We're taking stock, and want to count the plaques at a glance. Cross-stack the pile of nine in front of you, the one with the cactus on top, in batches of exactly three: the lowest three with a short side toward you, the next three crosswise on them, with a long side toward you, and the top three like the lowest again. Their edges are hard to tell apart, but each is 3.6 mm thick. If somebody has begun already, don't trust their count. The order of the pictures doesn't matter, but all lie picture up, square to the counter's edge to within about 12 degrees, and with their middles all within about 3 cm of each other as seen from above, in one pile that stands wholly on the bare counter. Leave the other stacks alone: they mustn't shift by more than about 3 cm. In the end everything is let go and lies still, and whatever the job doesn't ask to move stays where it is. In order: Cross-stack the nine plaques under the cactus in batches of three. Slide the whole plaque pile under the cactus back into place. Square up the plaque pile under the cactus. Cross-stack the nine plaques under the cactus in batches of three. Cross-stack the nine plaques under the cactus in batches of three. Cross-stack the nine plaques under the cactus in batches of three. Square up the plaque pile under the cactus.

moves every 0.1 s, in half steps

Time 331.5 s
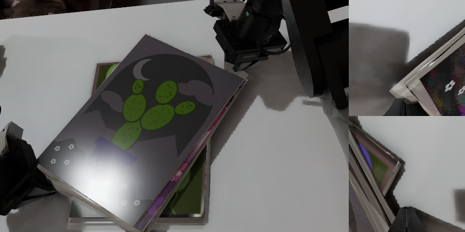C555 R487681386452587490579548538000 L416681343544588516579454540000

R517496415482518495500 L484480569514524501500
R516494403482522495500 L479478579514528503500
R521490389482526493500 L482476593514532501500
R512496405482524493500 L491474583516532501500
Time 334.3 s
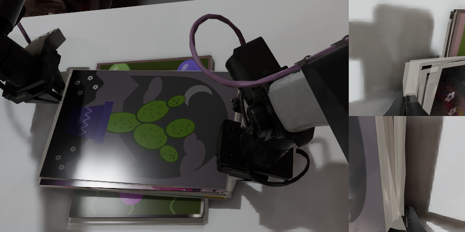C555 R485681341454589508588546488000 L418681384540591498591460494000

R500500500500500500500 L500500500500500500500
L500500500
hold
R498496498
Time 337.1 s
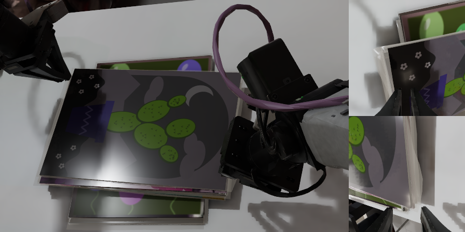C555 R485668335448583521579556475029 L422666385540591492588459475010

R442444509522548539511 L527496520508536508500
R445444513522548539516 L525494521510536507506
R447442513522550539511 L525492521511536509500
R449438517524552541517 L525492521511538509506
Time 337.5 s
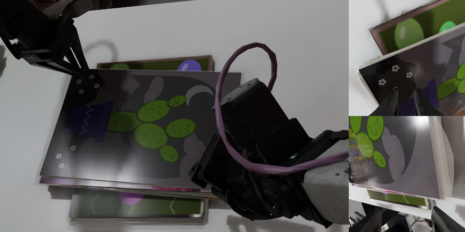C555 R477666332443574535565567466049 L430666387538592487582461459017

R451436519525554543511 L527494520511538509500
R453436519525554543516 L525498519511538509506
R455432521525554545511 L523498519511536509500
R469436524522544537506 L509498517508526508500
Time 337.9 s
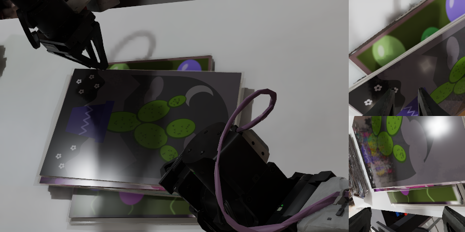C555 R469663330442563552549578461068 L437665388534593484574463443023

R475444524520542535511 L507498518508524508500
R481448519518540533511 L505498518506522508500
R479454509516536531506 L507498522508524508500
R487456511514530527500 L503500516506518508500
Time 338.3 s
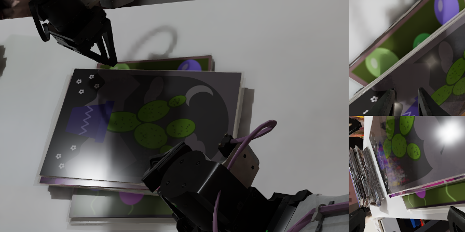C555 R465661331445554563536584459078 L441665389532593483567465435023

R491454513512528525511 L499500512506516508508
R493456510512526525511 L497498514506514508508
R488458507511524523506 L499498520506514508505
R484460505511522523500 L503500520506516508500
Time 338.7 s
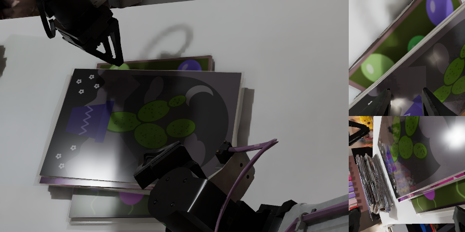C555 R463660331448550570528587459088 L443664389530594482563466430031

R484458505512522525500 L503502518506516508500
R486454507511520523500 L497502514506512506500
R491452511509516521500 L491502513504508506500
R493454510509512519500 L485500515504506506500
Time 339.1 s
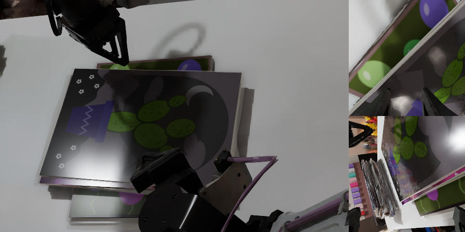C555 R462659331451546574522589459088 L445664389528594481560467427031

R493456510507508518500 L485500517504504506500
R490458507507506516500 L485500519506502506500
R492460504505504514500 L485502519506502506500
R492464504505502514500 L487502515504502504500
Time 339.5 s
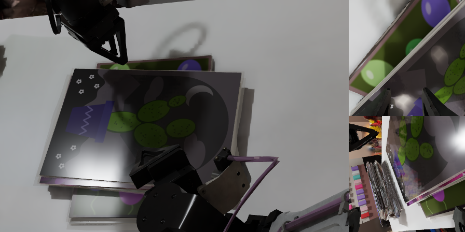C555 R462657332451543576518590460088 L444664390526595481559469425031

R494470502505502510500 L493502510
R496484500 L494502506
R498494500 L494500504
L496498502
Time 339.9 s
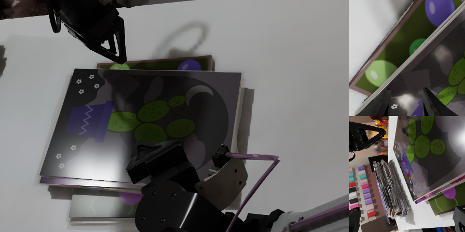C555 R461654332451540577515591462088 L444664391525595482558470425031

hold
hold
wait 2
R502524506498500500500 L502512504
R503542512498502500500 L502524506500498502500
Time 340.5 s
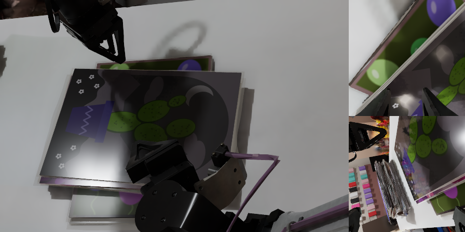C555 R461654332450539577514592462088 L443665391525595482559470425031

R503552510 L504526508
R506558506 L504534508498500504500
R506546502 L504534506496500504500
R506540502 L504530506498500504500
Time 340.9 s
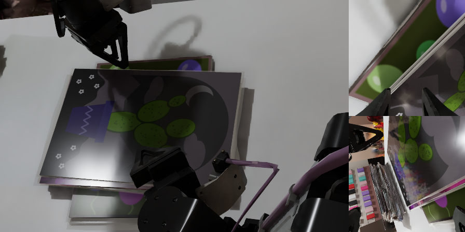C555 R461661334452540578514591461088 L443670391523595480559470425031

R506536500 L504524502498502504500
R506534500 L504516502498502504500
R508532498 L504514502
R510532497 L502516498
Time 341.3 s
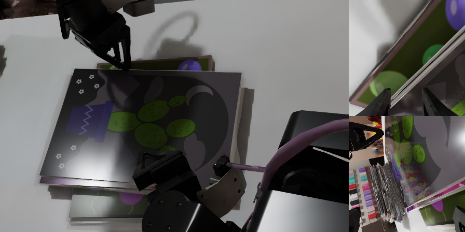C555 R460664334451539578512592462088 L444672393522595479560470426031

R510534497 L500516494
R510532497 L500518494
R510528495 L500522494
R512524495 L500520494
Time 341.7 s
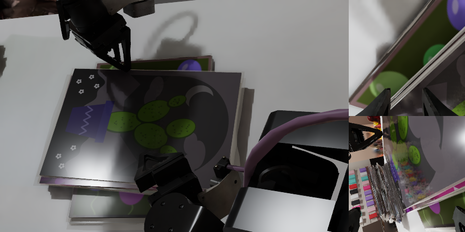C555 R460665335451538578511592462088 L443672392522595479560470426031

R512522495496498494500 L502518494
R514526493496498494500 L502516496
R514526493496498492500 L502516496
R514526493496498492500 L502516496
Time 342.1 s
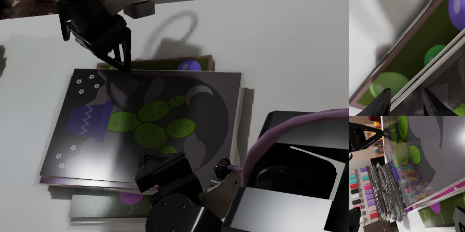C555 R460666334451539578512592462088 L443673392522595479560470426031

R512522495496498494500 L500514496
R508514498 L500510496
R504506498 L502504498
L500504498
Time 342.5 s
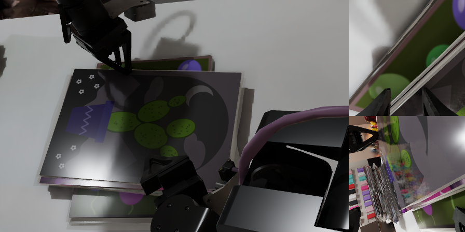C555 R461668334451540577513591461088 L443674392522595479560470426031

R500504498
hold
hold
hold
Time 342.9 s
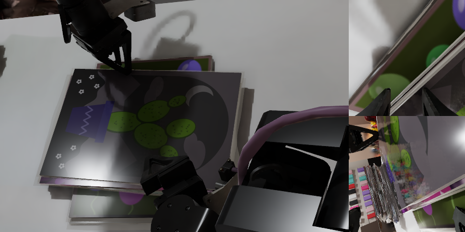C555 R461668334451540577513591461088 L443674392522595479560470426031

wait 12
R505502510500502498500 L499504484496502504500
R505504520500504498500 L496504470494502508500
R506504526 L490504459494502508500
R504504528 L485502447494502508500
R503504518 L481500443494502506500
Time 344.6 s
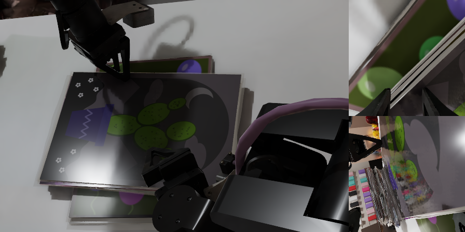C555 R462668337452540578512591461088 L442674388521595478559470425031

R501504510 L479500447496502506500
R500504508 L477500449494500506500
R502504508 L477500451494500508500
R502504508 L479500455492500506500
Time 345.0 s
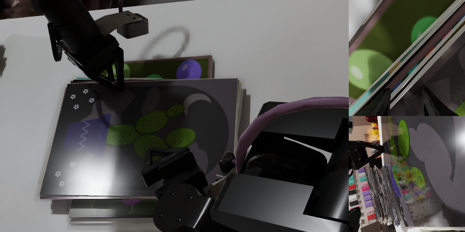C555 R462668337451540578513591461088 L440674384521595479559471425031

R502504508 L484496463492500506500
R502504508 L484496465492500508500
R502504508 L482496461490500509500
R502504508 L477494455490500509500
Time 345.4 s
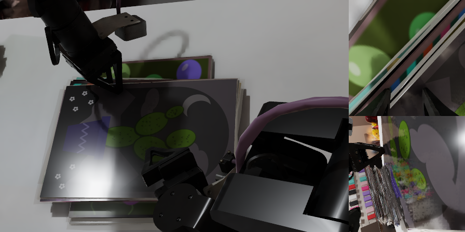C555 R462668337451540578513591461088 L440674383522596482559472424031

R502504506 L475494451488500509500
R504504506 L475494449487500511500
R504504506 L479494453487500509500
R504504506 L483494457485500509500
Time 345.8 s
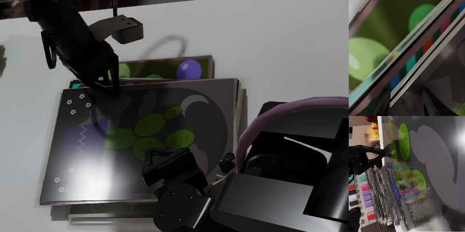C555 R462668337451540578513591461088 L439674382522596483559473424031

R504504506 L483494457485500509500
R504502506 L484492459485500509500
R500500500500500500500 L500500500500500500500
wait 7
R499506490488496493493 L504502496490500505511
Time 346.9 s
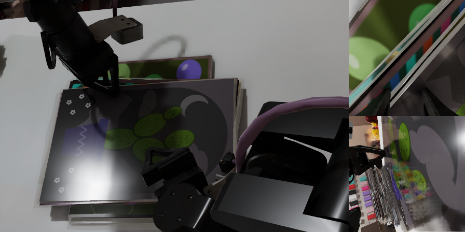C555 R462668337451540577513591461087 L438674382522596483559473424033

R499512480475492485493 L508502494483502509511
R496516474465486480487 L512500491485502509519
R496518472459484478491 L511498489490500507513
R496518472459484476486 L511498489496498502520
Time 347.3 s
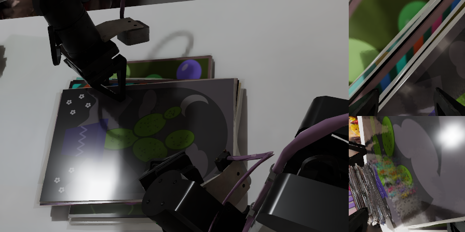C555 R461671335452556567526582449072 L440673380518596476558470424056

R496514468459484476491 L511500489498498502513
R498510468458488474487 L511500489498498502516
R502504472458492472491 L510500493500496500509
R507502478460496472486 L508502496500496500505
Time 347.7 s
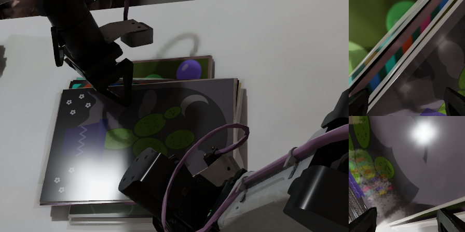C555 R461673332458575551541566437055 L441673378517595476558470424074

R511496481462498472491 L504504500
R515496485464500470487 L504504500
R515498485464502468491 L504504500
R519502483464500466487 L504504500
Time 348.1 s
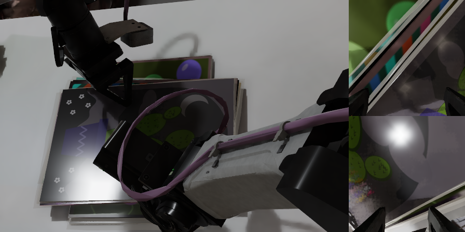C555 R461673331469587538549549428040 L441673378517595476559470425074

R521500481466498466491 L504504500
R519502487476498475495 L504504500
R516504495485500487500 L504504500
R512504499494500494500 L504504500
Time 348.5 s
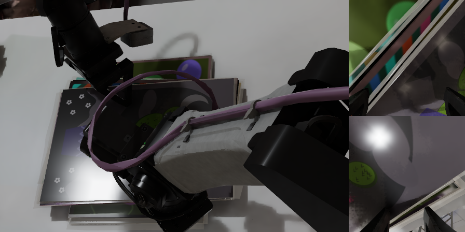C555 R463674330481595525556531423032 L441673378517595476559470425074

R504504504 L504504500
R502510502 L504504500
R502508502 L504504500
R502508502 L504504500
R502508502 L504504500
R502508502 L504504500
R502508502 L504504500
R502508502 L504504500
R502508502 L504504500
R502508502 L504504500
R507508512500498498500 L499508490
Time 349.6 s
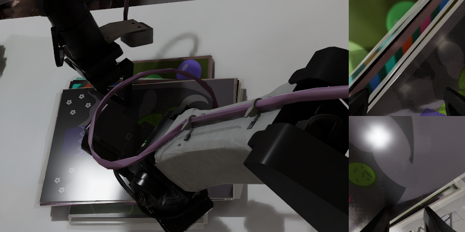C555 R463675330481595525556531424032 L441673378517595476559470425074

R509508521500496498500 L493512482
R514508533500492498500 L487512477
R516510537500490498500 L482510471
R518510539500486498500 L482510469494498504500
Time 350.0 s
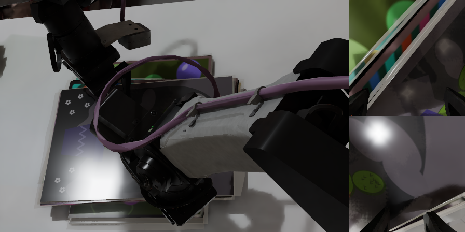C555 R464674333479595523559531425032 L441673378519596480558473423074

R521510545502486496500 L480510467490498505500
R525510555506486494500 L480508465486498505500
R528510560508486494500 L480504461484498505500
R526510565512486493505 L481502457482498503500
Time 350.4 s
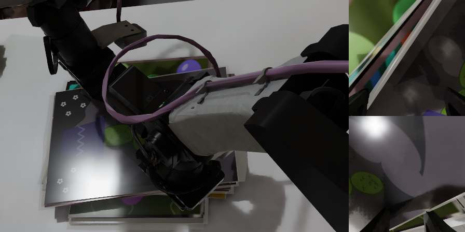C555 R466674336476596517564529429032 L439673378518597484558476422075

R524506563514488493505 L481502453482498503500
R520502559514492493500 L485500453480498501500
R518500559516496493512 L487498453480498501500
R514500559516498493512 L489496453480498501500
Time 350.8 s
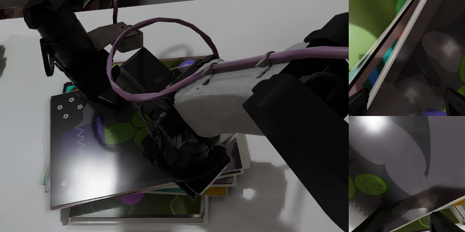C555 R467674340474596513570528434044 L438673378518597485558477422075

R513500557518498493507 L489496453480498501500
R515500557518500493500 L489494455480498501500
R514500559518500493500 L491494454480498499500
R512498559518502493500 L491494454480498499500
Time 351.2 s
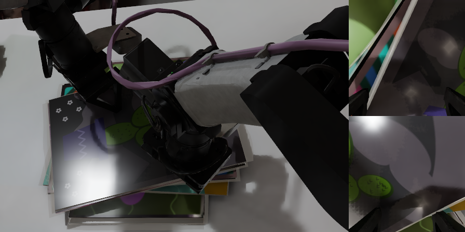C555 R468674342475596511572526436048 L437673377517597484558477422075

R509498556520502495500 L493494456480498499500
R505496550520504497500 L494492458480496499500
R503496546520504497500 L496492460480498499500
R503494546520504497500 L496492460480498499500
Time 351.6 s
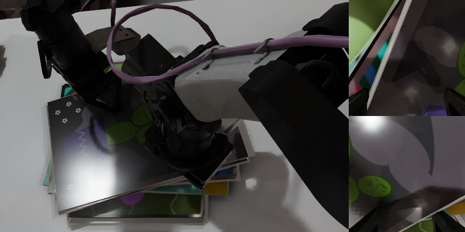C555 R469674342475596511573526436048 L437673377517597484559477422075

R500500500500500500500 L500500500500500500500
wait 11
R497500514512504499510 L500500492490498499500
R493502524522508499510 L499502486480496499500
R496502532522502499516 L497502478480492497500
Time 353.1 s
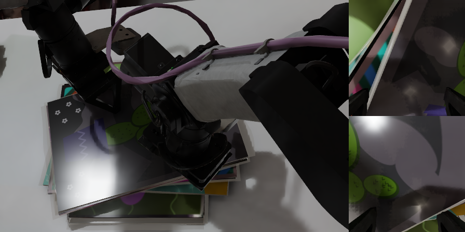C555 R468674343474596513573528437060 L437673377516597483559476423075

R502504540518500497511 L496504468482486497500
R509508550514490497513 L493504454484476495500
R511510557514480495508 L487504445484468497500
R520512563514476495500 L484504439482462497500
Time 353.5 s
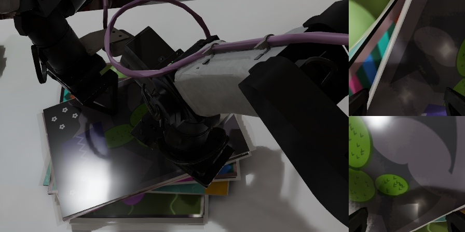C555 R467673346472595512576530442075 L435673375519597484565475428075

R522512563516472495500 L488500441482458497500
R522512563518470497500 L493498442482456495500
R520510563518468497500 L497500444484456493500
R516508563518468497500 L501500446486456493500
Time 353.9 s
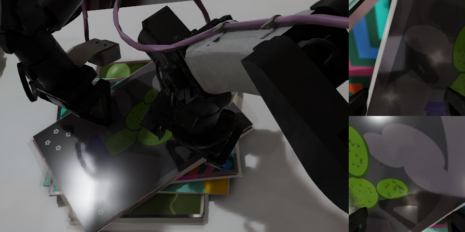C555 R470673351470595509583531453075 L432673369522597486577474442075

R514504561518468497500 L503500448485456491500
R510502560516466499500 L507500451487456491500
R506506560516466501500 L509496453487458491500
R499506558514466501500 L511496453488458493500
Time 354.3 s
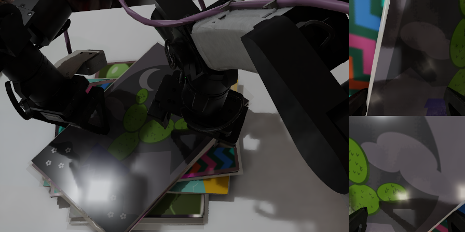C555 R472673356469595506588531465075 L431673364526596490586472457075

R495504558514466501500 L513494453490458493500
R491502557514466503500 L515492455491458490500
R489502557514464505500 L518490459491458490500
R485500553512464505500 L520490465493458490500
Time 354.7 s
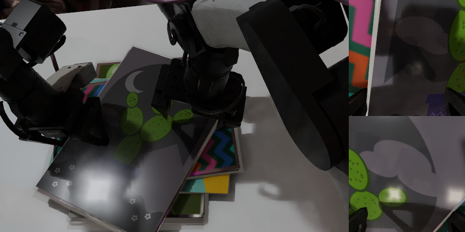C555 R473673362468595501593532481075 L430673356529596493593471476075

R483498553512464505500 L522490471495458490500
R479494551512464505500 L526490472497458490500
R477494547510464507500 L527490474499458490500
R473496544508466508500 L529488478499458490500
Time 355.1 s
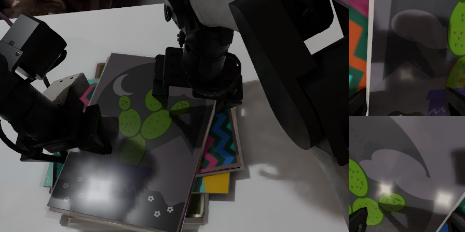C555 R472673368468595498595531496075 L432673351530595497595470494075

R470498536509470510500 L527490484499462490500
R472496530507474510500 L527490490501466490500
R471496524507476510500 L528494494503470490500
R469496524505478510500 L528492494503472490500
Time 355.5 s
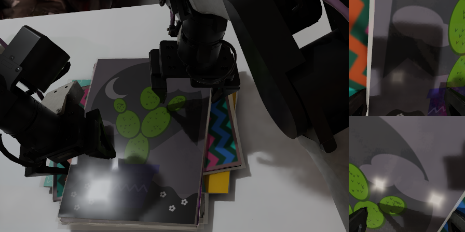C555 R471673371469595495595532508075 L433673348530595502595470508075

R467496524505480510500 L528492494501474490500
R467500522505482510500 L526492492499476490500
R471500518505488510500 L522492497499484490500
R475500512505492510500 L520490499501490490500
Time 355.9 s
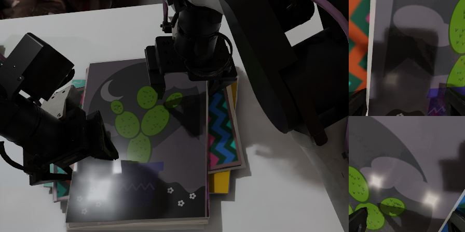C555 R470673374469595493594532514075 L434673346530595505594470517075

R477500509505494510500 L518490501501494490500
R477500509505496510500 L516488501501496490500
R500500500500500500500 L500500500500500500500
hold
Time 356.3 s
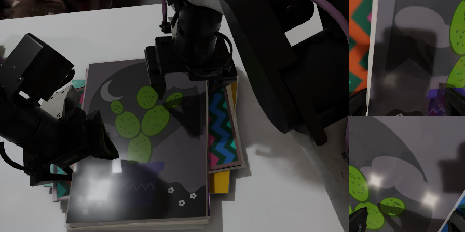C555 R470673374469595493594532515075 L434673346530595505593469518075

hold
L504498502
L504498502
L502498502
hold
L502498502
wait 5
R516488499 L486488503
R532478500 L470476502
R538456498 L462452502
R544436495 L458428504
R549416477502502500488 L462438528506504496489
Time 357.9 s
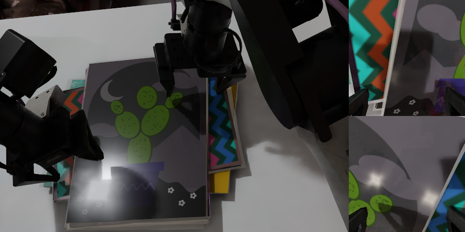C555 R474672374469595491594532514073 L429669345529596503594471519073

R546396461504504504488 L465458550506506494489
R547402445506506506472 L460482570506510492472
R550420437506508508479 L459492579506516492478
R548446437504508508489 L463496580507518490488
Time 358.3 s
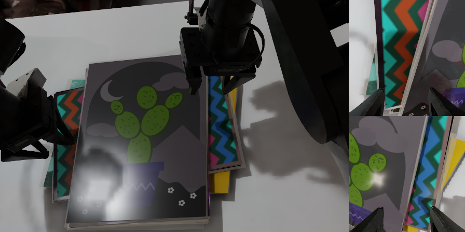C555 R482663366468594492594533510044 L421668354532595502593469519043

R549476443505510510478 L465492584509520489478
R545492449509512512478 L465490586511522487478
R541500451511512511488 L465492584511522487488
R538506458513512511478 L463492582509520489478
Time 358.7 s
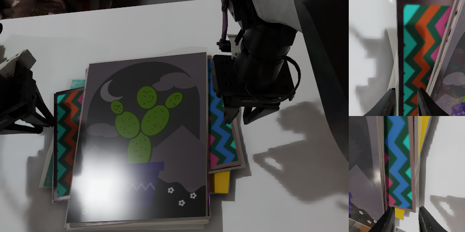C555 R490667354465593491594535504015 L414670366536593500593464512015

R534510466515510513478 L463494578509520489479
R532514472515510511493 L466492574509518489492
R525508482515508511500 L472490560510516491500
R508506500517504509500 L486502537508512494500
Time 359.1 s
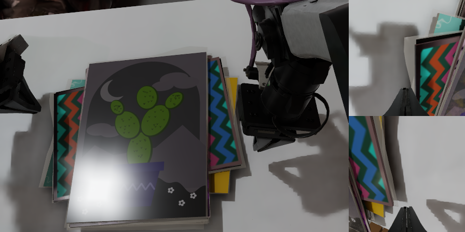C555 R496673347462592493593538499000 L408671375539592500592461507000

R497506510516502507500 L497512522506508496500
R493504514514500505500 L503518516506506496500
R493504512512500505500 L503520518506502496500
R494506508508500504500 L503518516506502498500
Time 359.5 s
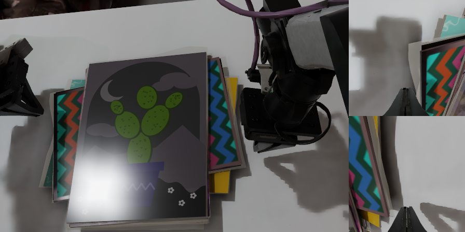C555 R496676348460592498592540500000 L408675375540592498592460503000

R494510502 L505516516506500498500
R494512498 L505514518506500498500
R496508498 L503510518506500498500
R494506496 L505510518506500498500
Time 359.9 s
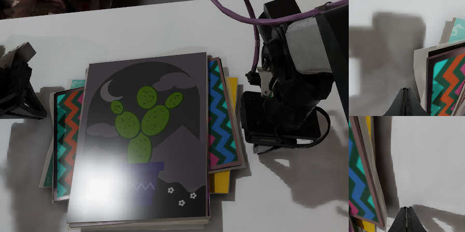C555 R495679349460592500592540501000 L408678376540592498592460503000

R492506496 L507510516506500498500
R492506494 L507508514506500498500
R492504492 L507504514
R494498492 L505500514
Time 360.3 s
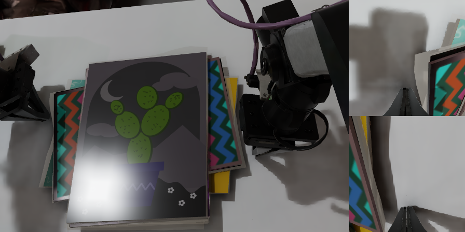C555 R495680349460592500592540501000 L409679376540592498592460502000

R496494494 L503498514
R496494492 L503498512
R498494492 L501498512
R498494494 L501498510
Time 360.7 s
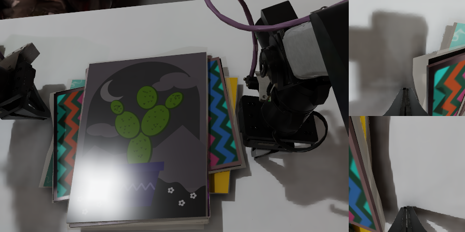C555 R495681348460592499592540501000 L409679377540592499592460502000

R498492498 L500498508
R498490500 L500496508
R498490500 L500496506
R498492500 L500496506
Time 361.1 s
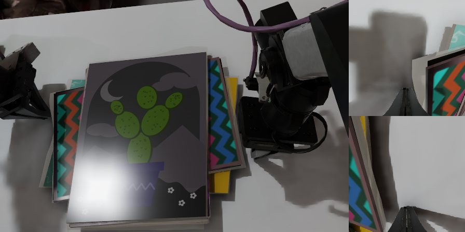C555 R494680348460592499592540501000 L409679377541591500591459502000

R500492500 L500496504
R500496500 L500498504
L500498504
L500498504
